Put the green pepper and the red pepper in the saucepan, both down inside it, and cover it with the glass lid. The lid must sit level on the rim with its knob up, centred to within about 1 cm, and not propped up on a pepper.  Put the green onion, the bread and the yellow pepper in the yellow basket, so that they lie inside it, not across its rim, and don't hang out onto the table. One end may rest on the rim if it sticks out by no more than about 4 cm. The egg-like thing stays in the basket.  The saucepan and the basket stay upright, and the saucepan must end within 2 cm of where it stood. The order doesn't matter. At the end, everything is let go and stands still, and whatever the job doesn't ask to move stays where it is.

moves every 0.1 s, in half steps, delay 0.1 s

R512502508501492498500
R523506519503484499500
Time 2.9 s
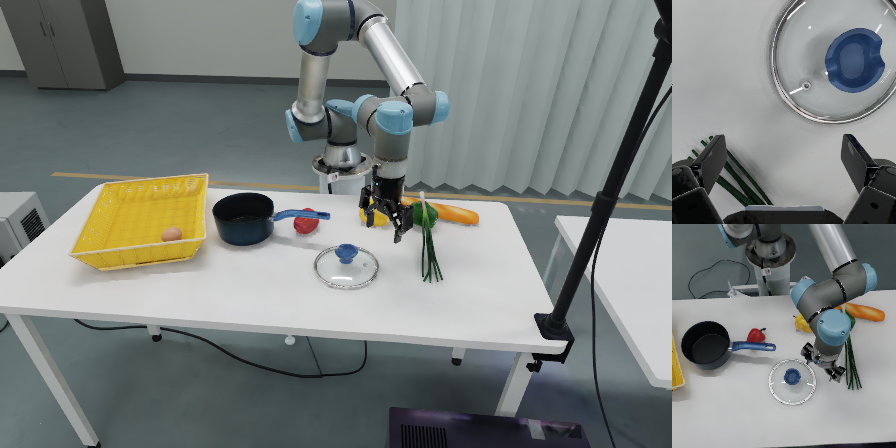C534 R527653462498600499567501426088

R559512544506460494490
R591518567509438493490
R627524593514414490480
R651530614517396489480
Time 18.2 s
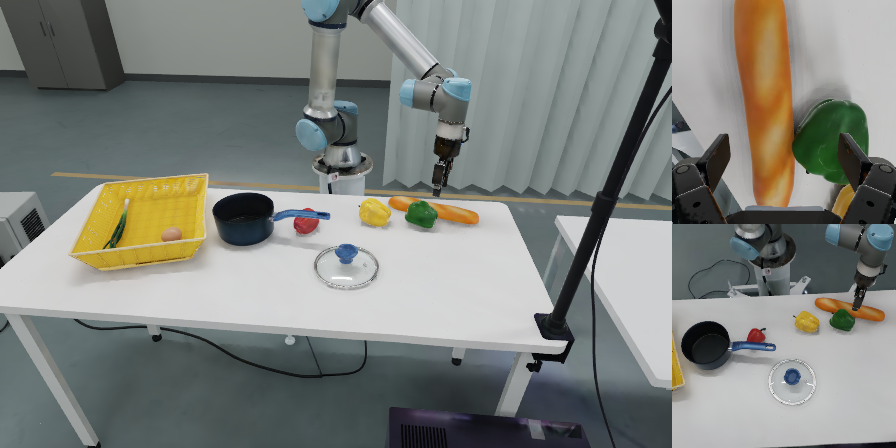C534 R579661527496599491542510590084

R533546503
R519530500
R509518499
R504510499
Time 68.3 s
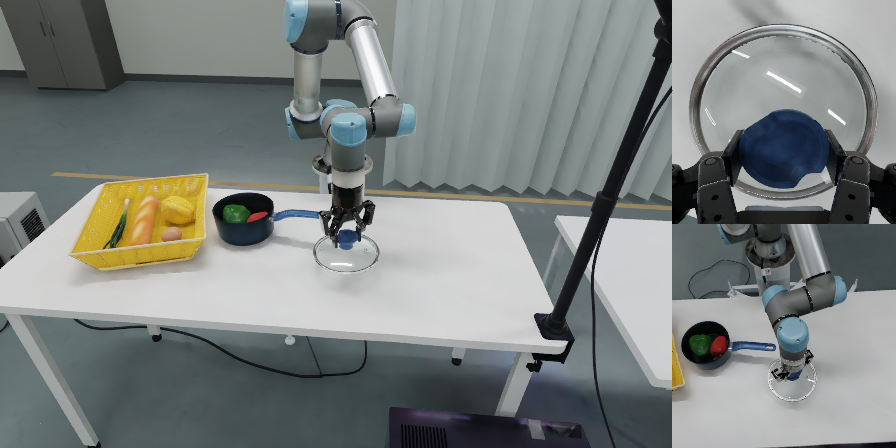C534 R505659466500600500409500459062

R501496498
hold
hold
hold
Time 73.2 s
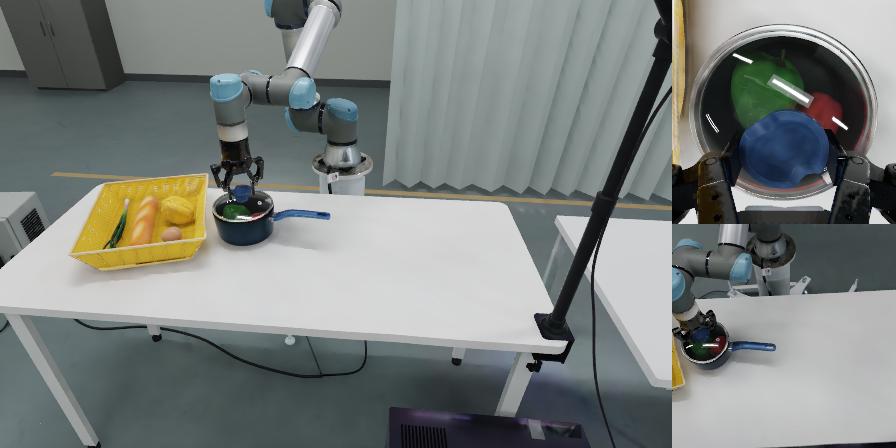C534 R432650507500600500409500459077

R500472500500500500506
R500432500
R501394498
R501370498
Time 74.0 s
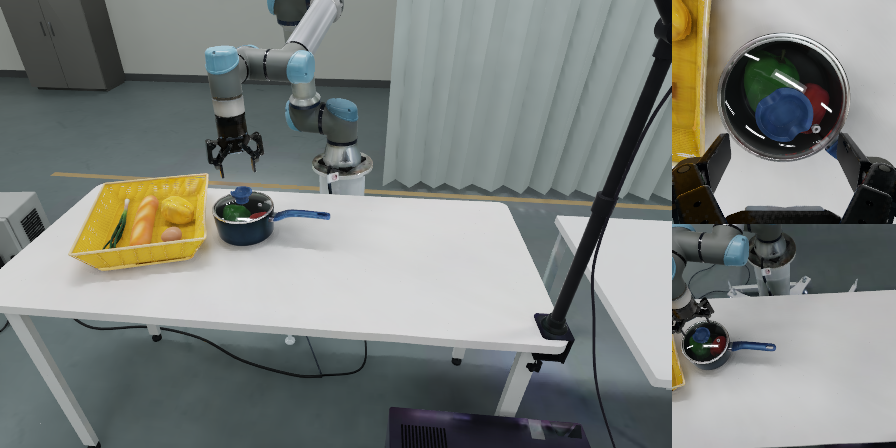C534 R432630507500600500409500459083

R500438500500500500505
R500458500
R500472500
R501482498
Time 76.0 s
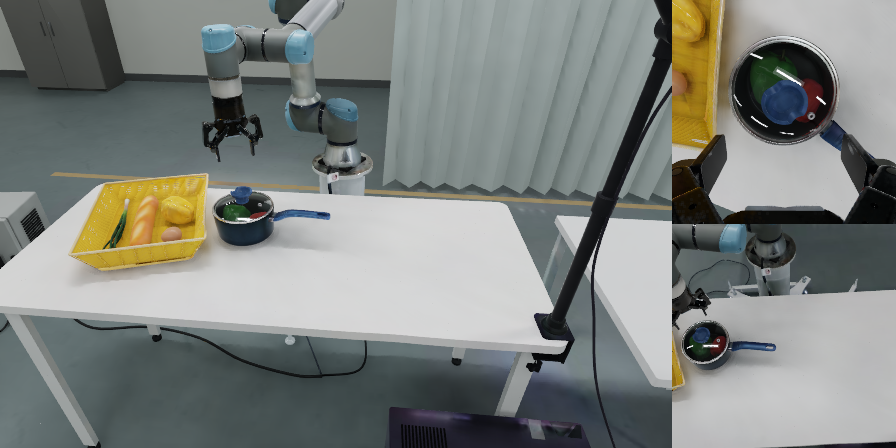C534 R432622507500600500409500459088

hold
hold
hold
hold
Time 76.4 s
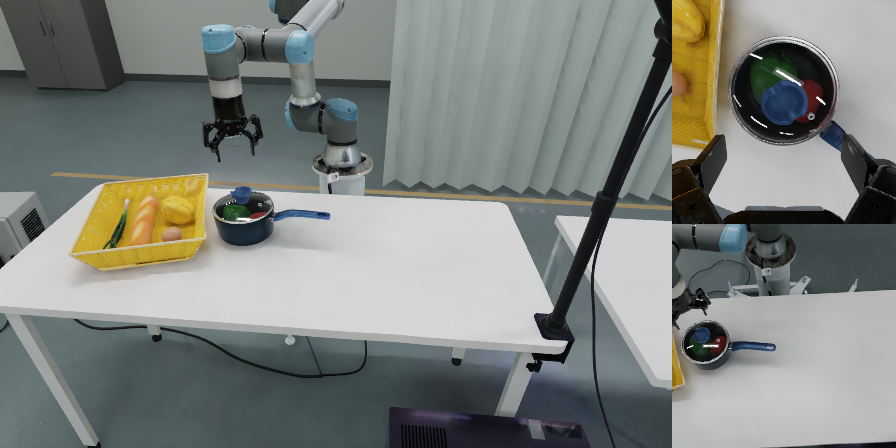C534 R432622507500600500409500459088

done
